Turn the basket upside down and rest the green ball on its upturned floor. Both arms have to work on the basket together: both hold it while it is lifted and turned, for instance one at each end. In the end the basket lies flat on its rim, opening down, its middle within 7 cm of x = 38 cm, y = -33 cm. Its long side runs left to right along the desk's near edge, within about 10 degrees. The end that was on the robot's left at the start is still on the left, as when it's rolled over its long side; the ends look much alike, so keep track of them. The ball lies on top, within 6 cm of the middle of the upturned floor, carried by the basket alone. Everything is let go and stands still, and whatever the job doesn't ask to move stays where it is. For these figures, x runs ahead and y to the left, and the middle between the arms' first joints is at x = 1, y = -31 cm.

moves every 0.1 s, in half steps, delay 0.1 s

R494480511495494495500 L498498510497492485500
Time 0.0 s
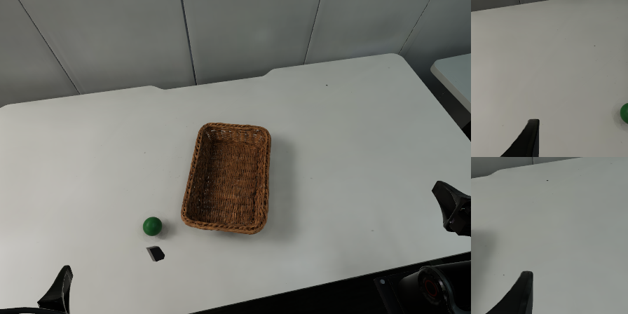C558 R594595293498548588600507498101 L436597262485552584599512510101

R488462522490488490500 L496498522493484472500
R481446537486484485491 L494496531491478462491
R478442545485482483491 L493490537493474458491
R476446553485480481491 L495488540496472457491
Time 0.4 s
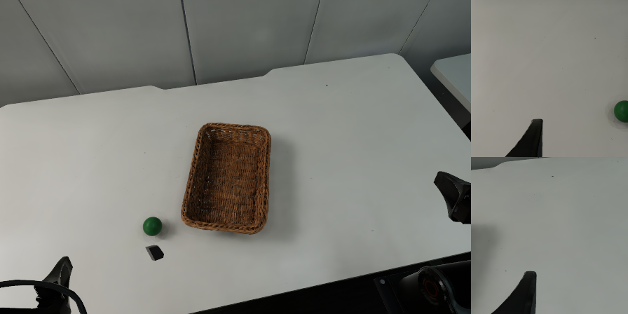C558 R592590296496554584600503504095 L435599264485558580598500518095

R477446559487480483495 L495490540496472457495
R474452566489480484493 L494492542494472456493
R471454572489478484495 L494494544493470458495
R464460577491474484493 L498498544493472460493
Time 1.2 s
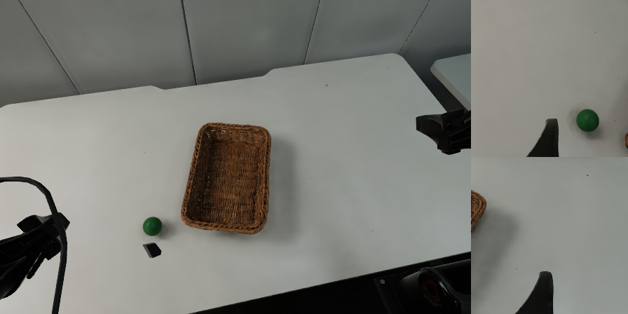C558 R582578316485568571595490529078 L434601276492572569581465546078

R457486569494474489500 L519502540493486472500
R450490572496474491494 L519504540492486474493
R446494574496472491494 L523506539491488474494
R442498575494472491500 L527508542489488474500
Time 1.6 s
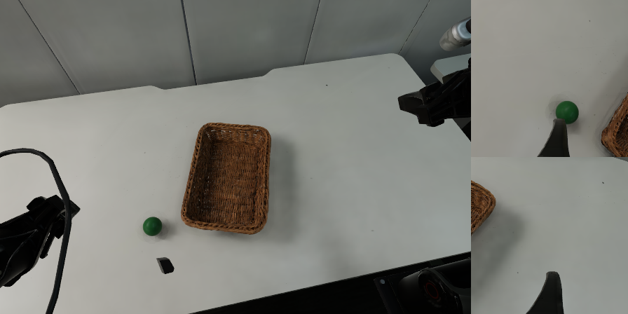C558 R575577326481573565590487542070 L437603281499577564571456554070

R458498553497480493500 L521504530493492480500
R454502551497480493495 L527504529493492480494
R450508554497476493495 L533508530491492480494
R438510564497472493500 L538510535490492478500
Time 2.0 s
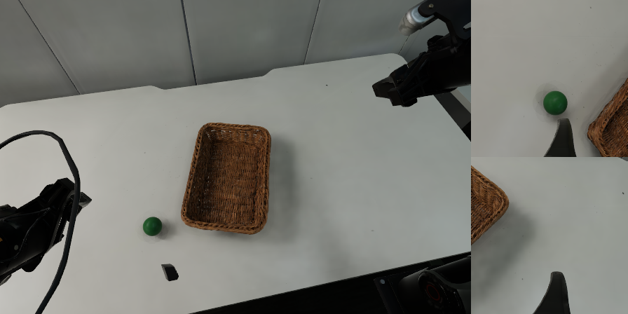C558 R567579336476578558583486553065 L441605285505581559564452561065

R452508550499480496500 L528506527493494482500
R451512548499480496494 L528508525493494484495
R444514549499478496494 L538510527491492484495
R433520555497474493500 L543514530489490482500
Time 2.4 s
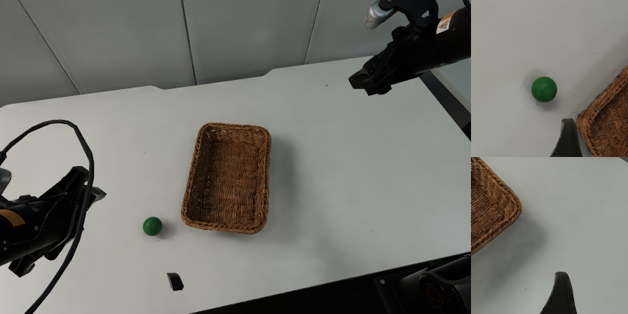C558 R559582343472581552576485564060 L446608289511584553557451566060

R450516542499480496500 L532508524492492486500
R450520540499480496495 L531510522492494488494
R443524543499480496495 L537514521490494488494
R430530548499476496500 L545518522488492486500
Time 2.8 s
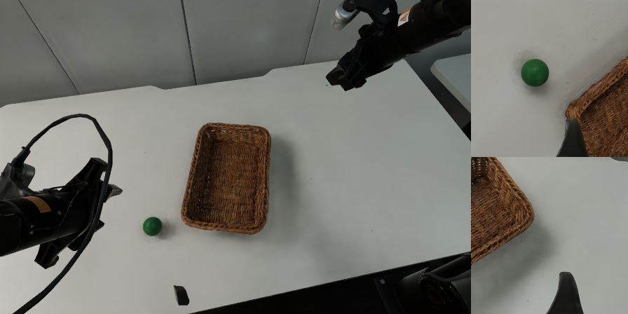C558 R551587350469583546567485573055 L451611292515586548550452571055

R447522535498482498500 L533510518492494488500
R447526533498482498500 L533512518492494490500
R443530534498480498500 L540516517488494490500
R432540536499476496500 L548520517486490487500
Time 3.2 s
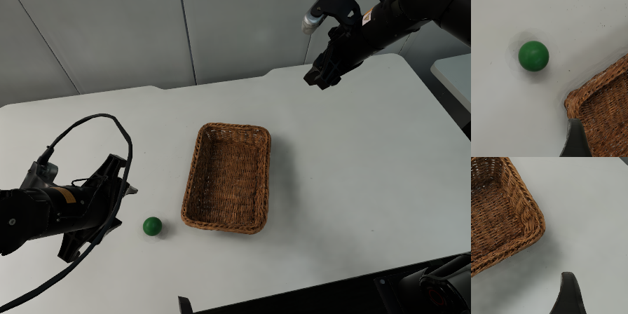C558 R541592355466585540559486580054 L456615294518589541546455577053

R450530528498482498500 L536512515492492490500
R449532525500482498500 L536514513492492490500
R444536528500482498500 L541518511490492490500
R433546531499478496500 L547522513486490489500
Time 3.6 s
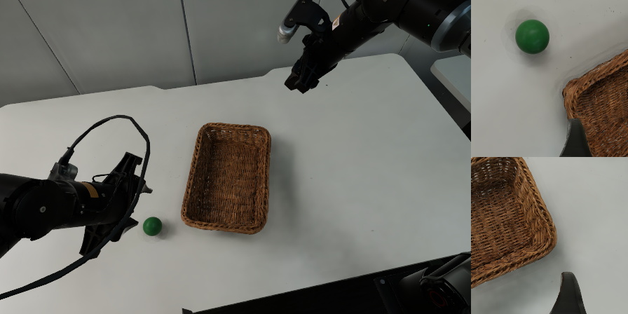C558 R533599359464587534550487586054 L462619295520591536540459582053

R449536523500484498500 L537516511489492492500
R452538520500484498500 L535516508491490492500
R447542521500482498500 L539520507489490492500
R436550525498478498500 L545526508487488492500
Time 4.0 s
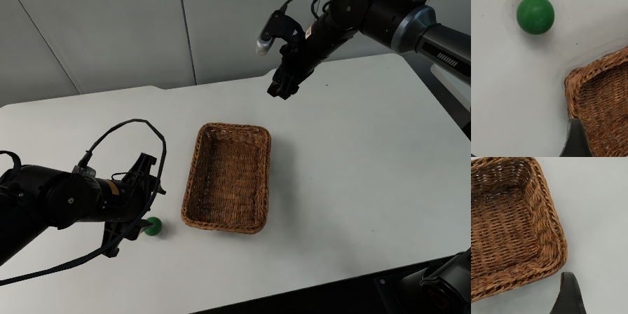C558 R525607362464589528541488591054 L467623295522593530535463586053

R452540518500484500500 L535518508491492494500
R453544514498484500500 L533518506491490494500
R451548513498484500500 L536522504489488494500
R442558516498480498500 L542528504487486494500
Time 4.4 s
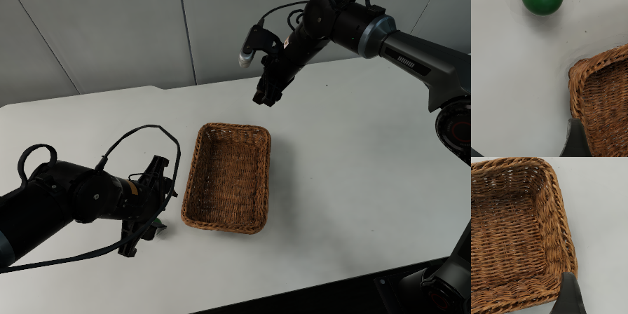C558 R516616364462590522531490595054 L473628296522594525529469591053

R455546512500484498500 L532520504491490496500
R457548511500484498500 L532520504491488496500
R457552511500484500500 L532524504489486496500
R451558511500484500500 L534530502487486496500
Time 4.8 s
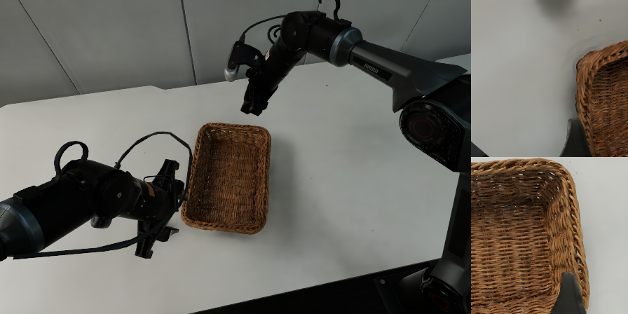C558 R510625365463591517523492597054 L477632295522595521524474594053

R460548509500486500500 L528522503491488496500
R466542506500488500500 L524518502492488497500
R472534507502490500500 L522516504492490499500
R476532508502492502500 L520516504492490499500
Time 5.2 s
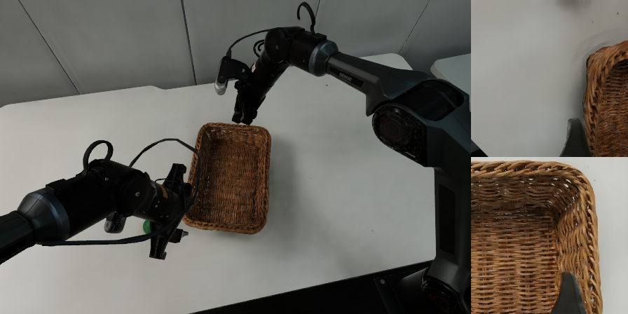C558 R504634365463592512516493599054 L480636295522596516517480596053

R479528506502492502500 L518514503494492499500
R480522507502494502500 L516512501496492499500
R482516507502494500500 L514508503496494497500
R485512505 L514506503
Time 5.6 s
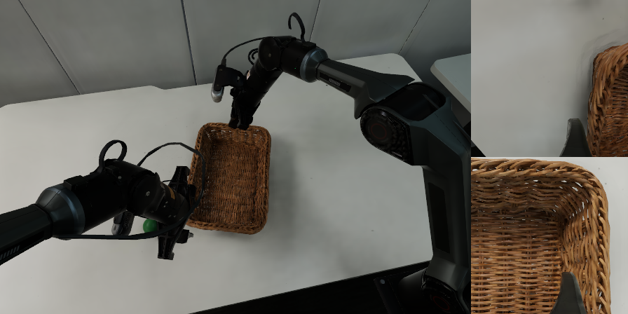C558 R502639366463592510513494599054 L482639295521597514513483598053

R485512505502494500500 L512506502498496500500
R487514504 L512506502
R487514504 L512506502496496499500
R491510503 L509504504
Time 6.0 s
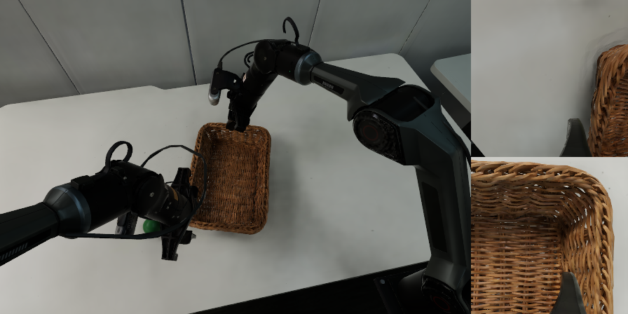C558 R500642366463592509511494599054 L482640295521597513511484598053

R491502504 L509502504
R493498505 L508500503
R495496505 L506500501
R495496505 L506500501
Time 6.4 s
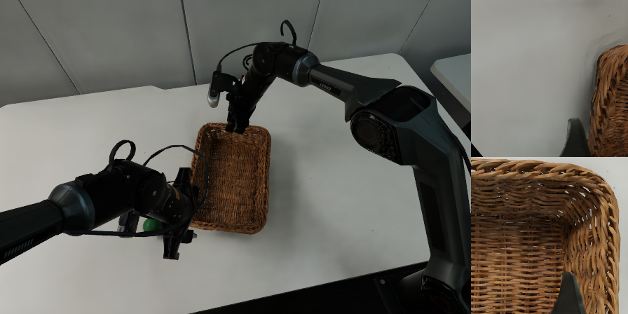C558 R500643366463593509510495599054 L483640295521597513510485598053

R495496505 L506500501
R495498503 L506500501
R495498503 L504500501
hold
hold
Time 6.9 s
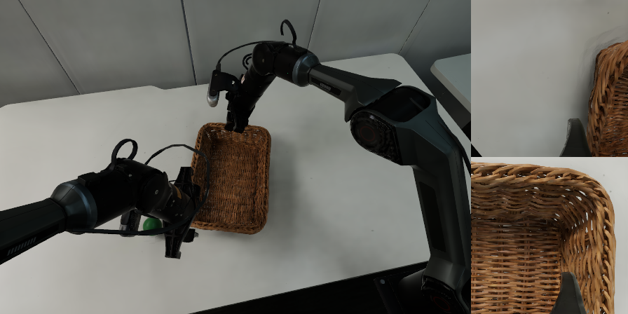C558 R499643366462592510510493599054 L484640296521597513510485598053

hold
hold
R487528502497498495500 L506528501500500490500
R475550504496498491500 L511550504499500482500
R471564501494498487500 L511564506500502478500
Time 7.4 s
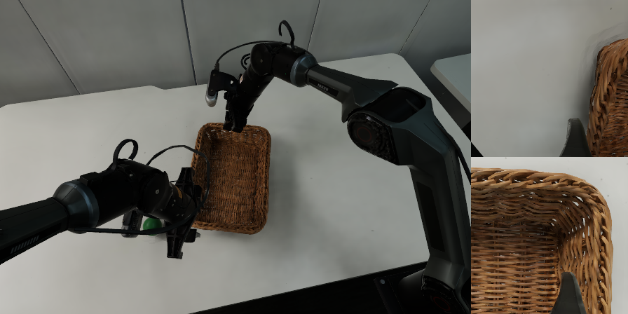C558 R496645368462592510509493599054 L485643296526596512509486599053

R485550495496498487500 L503548505501502486500
R494542497496500487485 L503542507502502490485
R497534504498502489485 L505538505501502494485
R497532504500502490492 L503540505501502494492
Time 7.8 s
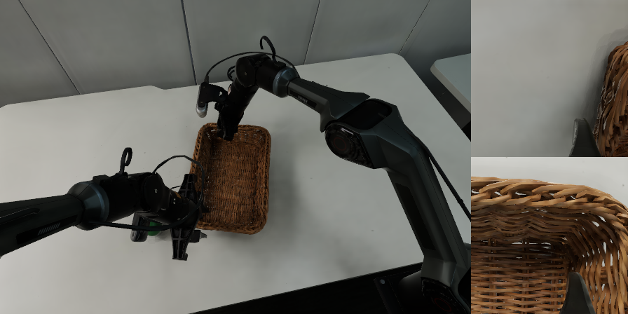C558 R493653367466594508507495600043 L487650297533594511508485599042

R500532502498502489500 L502536502
R500528500497502491500 L498530502500502498500
R502522500497502491500 L496526501
R504520501499502492500 L496524499500502498500
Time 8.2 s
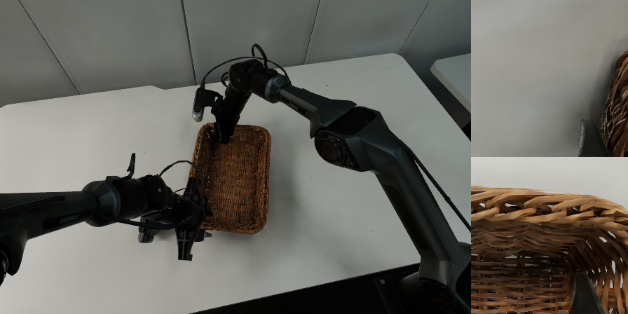C558 R491658368469595507508495600039 L489655298536593511508485599038

R504518501499500492500 L496522499
R504522501499500492500 L496522499
R506520501499502492500 L492520499500500500500
R510518500499502494462 L491514496500500500462
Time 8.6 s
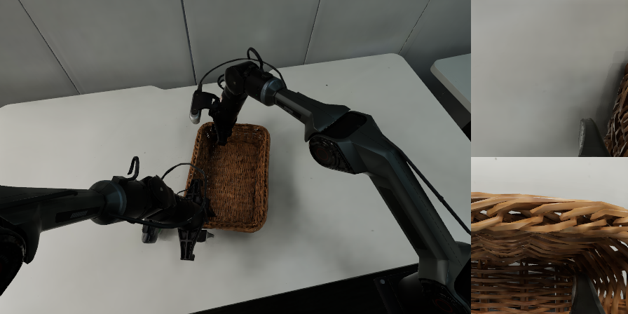C558 R490660368470595508507494600039 L490657298538592511508485599038

R512514500499502494462 L491510496500502500462
R512512500499500494469 L489508496500500502477
R510512500499500494469 L489508494498498502485
R508512499499498494469 L489508492498496502486
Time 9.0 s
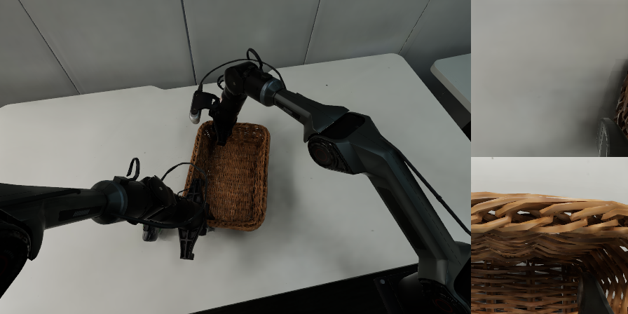C558 R490660368471595507509495599032 L490658299539591512511483598015

R508512499 L491508492498496502486
R506510499 L491508492
R506510499 L493506493
R506510499 L493506493
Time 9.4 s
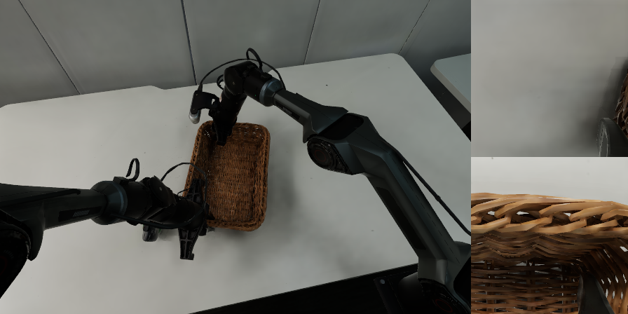C558 R490660368471596507509496599032 L490658299539591512511482598015

R506508499 L493506493
R506508499 L495504493
R506508499 L495504495
R506508499 L495504495
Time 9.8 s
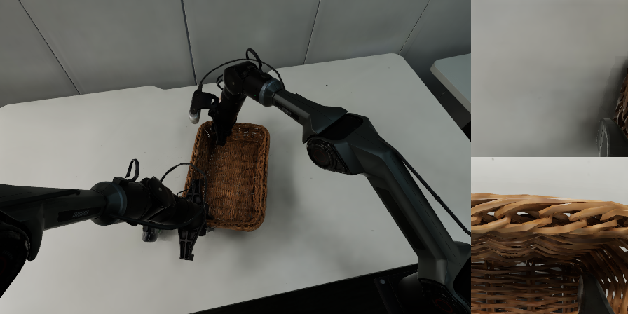C558 R490660368472596507510496599032 L490658299539591512511482598015

R506508501 L496504497
R506506501 L496504497
R506506501 L496504497
R506506501 L496504497
R506506501 L496504497
R504506501 L496502497
R504504501 L498502498
R504504501 L498502498
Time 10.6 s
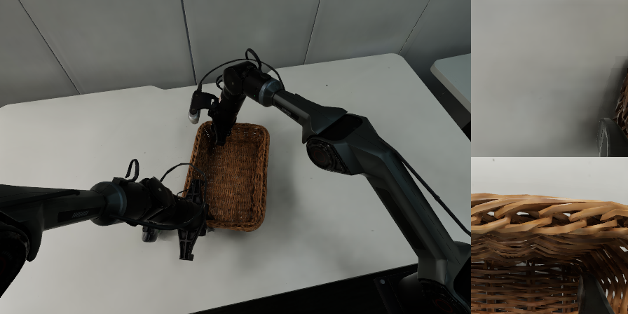C558 R490660368472596507509496599032 L490658299539591512511482598015

R504504501
R504504501
R504504501
R504504501
R504504501
R504504499
R504504499
R508472499502504513507 L494476501502502513490
R508472499502504513500 L492472501503502515490
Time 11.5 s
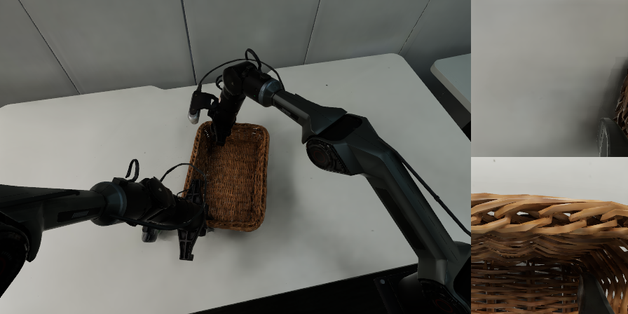C558 R490660367471596507509496599032 L490658298538592512511483598015

R509440506502506523500 L488444508509504526490
R528416511499516518500 L486418520515514527490
R548390517494526513500 L483396525519524532490
R561388523494532511490 L481400537523536531490
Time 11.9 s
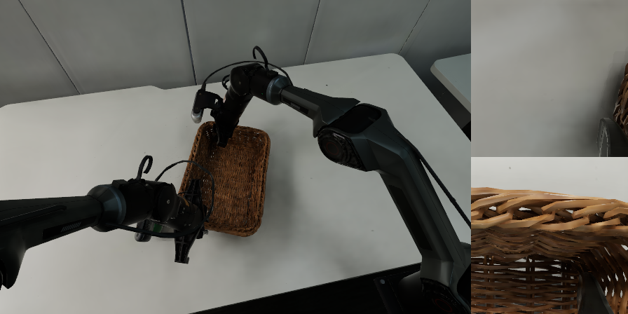C558 R492657365466594506514499599032 L486653297524596513517483597014

R561390521494536511490 L481412539523542531490
R562406519494540511494 L482428543525546529490
R564424516494540511495 L481436547526550527490
R565432514494542511495 L482438552526552525490
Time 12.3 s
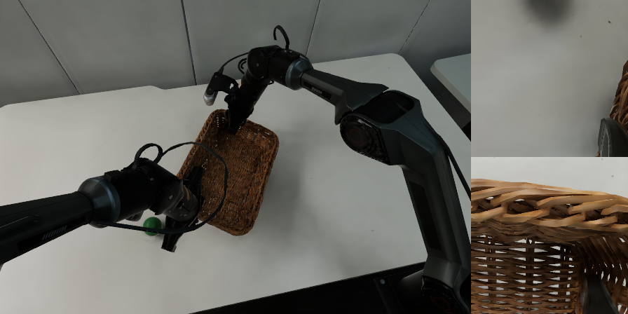C558 R502648367468595506527502596027 L481646300510598516534481592013

R553430512493548517500 L498432565533564522490
R546424516498552522500 L503430572535568521490
R500500500500500500500 L500500500500500500490
R500500500500500500500 L500500500500500500490
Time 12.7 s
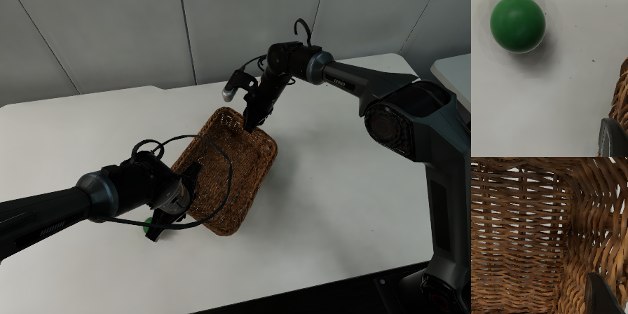C558 R512646365472596505537506593024 L476644304501598521551481584013

R495492503 L506494501
R501472508499516508500 L506480511506518503490
R490458510499520514500 L510478512505524505490
R486458510499520514500 L510478512505524505490
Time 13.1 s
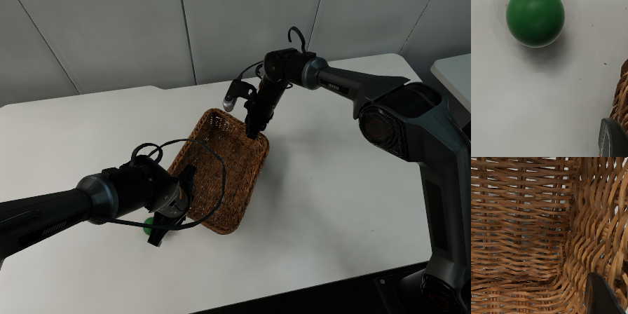C558 R514651364477597503530504595023 L475646303502598519541481589013

R486458512501520514500 L510478512505524505490
R479442516497520530515 L510478512505524505490
R471428523492518543515 L510478510505524505490
R462422528491514551520 L510480510505522505490
R453422526492508555513 L510484510506520503490
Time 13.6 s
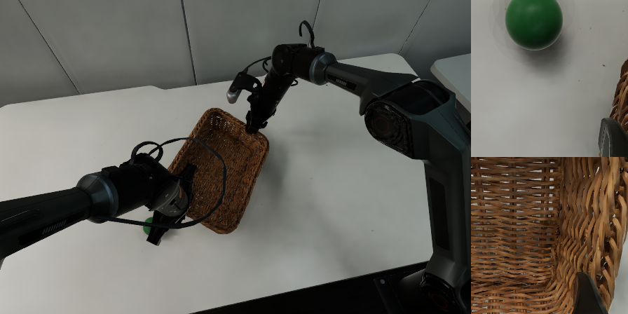C558 R514647366467594502535510593040 L475646303501598519542482589013

R445428521492506555507 L511488508504518501490
R444436518490504555500 L511490506504514499490
R450452515490504545500 L511492506504510499490
R457462513491504537500 L509494506
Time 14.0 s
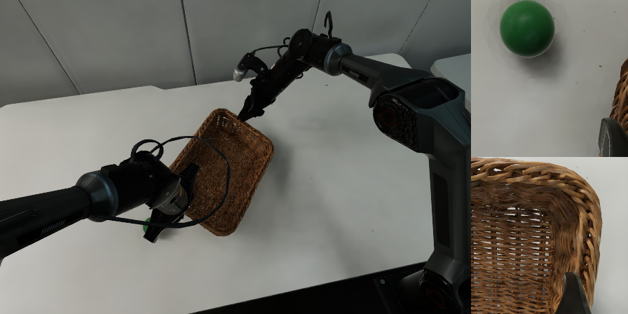C558 R509639371445583500533522592050 L475645303500598519550483585013

R462468509493504529500 L507494505
R464468508493504527500 L505496507
R464468508493504527500 L503496505
R470470507494504521500 L503496505
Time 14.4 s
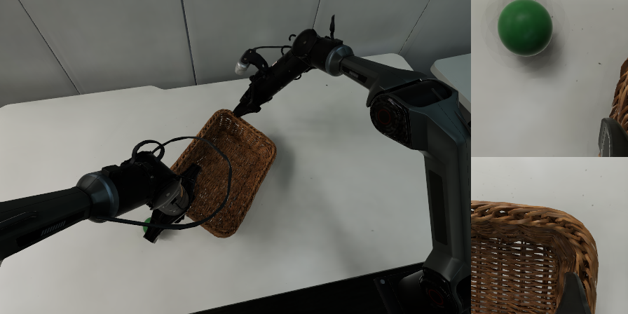C558 R506638372435576498530528591050 L475644303500598520551483584013

R477472504495504517500 L501496504
R479472502498504512500 L501498504
R482474501498504510500 L502498502
R482474501498504510500
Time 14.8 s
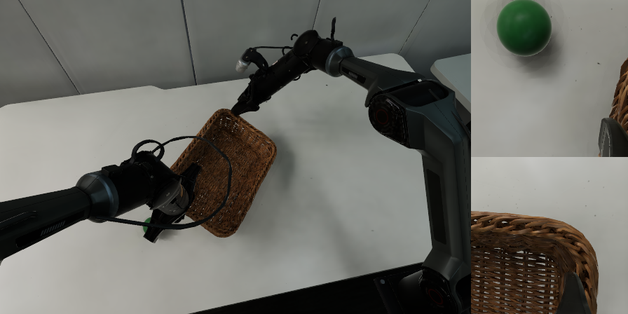C558 R505638373432573497529531591050 L475644303500598520551483584013

R482474501496504509500
R484478501499504508500
R490484500497504506500
R494492499
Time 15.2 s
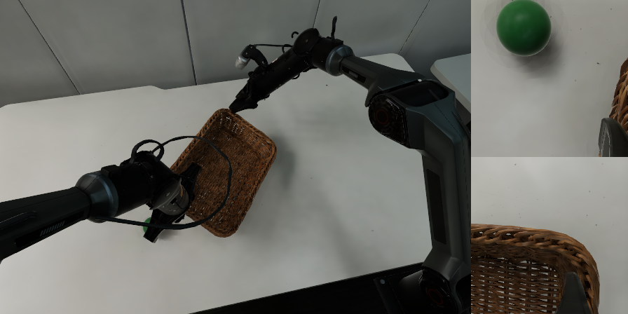C558 R503636374429571497529532590050 L475644303500598520551483584013

R498494500
R500496500
hold
hold
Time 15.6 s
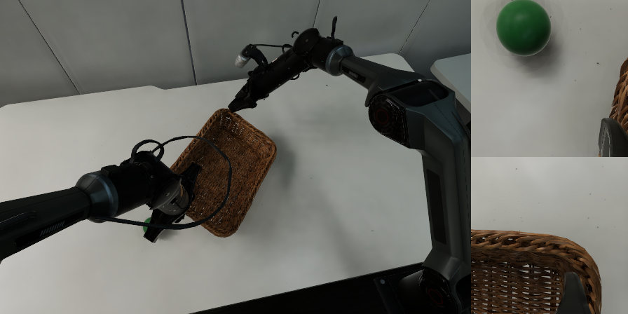C558 R503635374429570497530534589050 L475644303500598520551483584013

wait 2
R515512484494498497500
R528528467489496496500
R522546457485494495500
R511554461485494495500
R501550470487494496500
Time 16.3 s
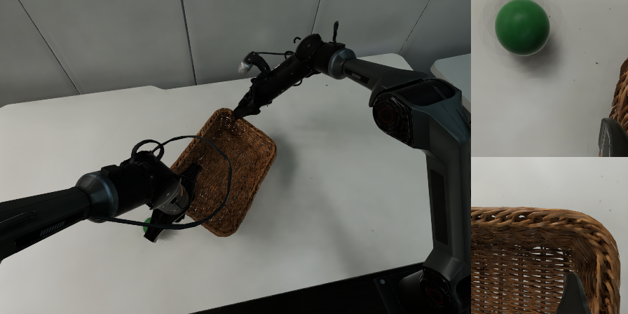C558 R505639369430571493529538588050 L475644303501598520551482584013

R490544478489496496490
R485544483491496496490
R482540485492496497495
R482532489494496497500
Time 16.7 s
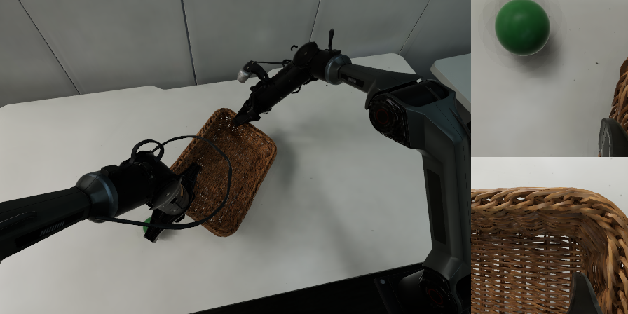C558 R505644367431572489529541586041 L475644303501598520551482584013

R483526491
R485524493
R487526494494498497500
R487528496
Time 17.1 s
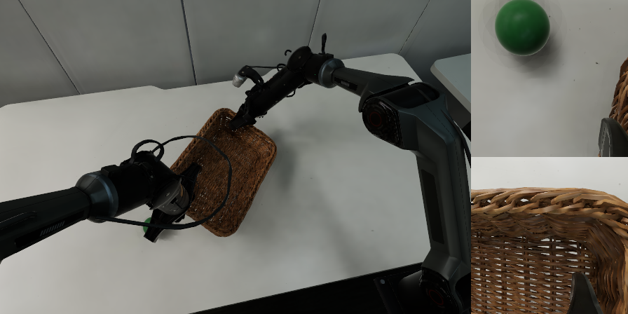C558 R502646366432572487528542586041 L475644303501598520551482584013

R491524496496498497460
R495520493496498497460
R499516494498498498475
R499516494498498498488
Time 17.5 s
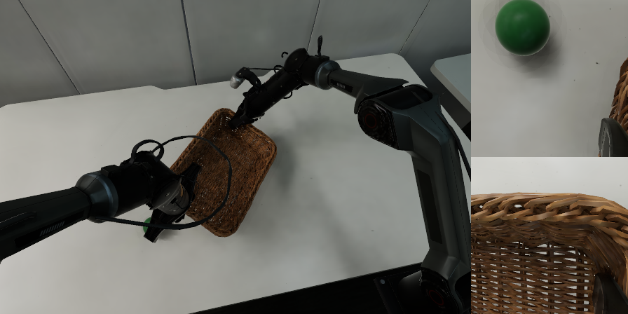C558 R501647366432572487529543585013 L475644303500598520551482584013

R499516494498498498488
R499516494498498498488
R499514494
R499514494
R499512496
R499512496
R499510496
R499508496
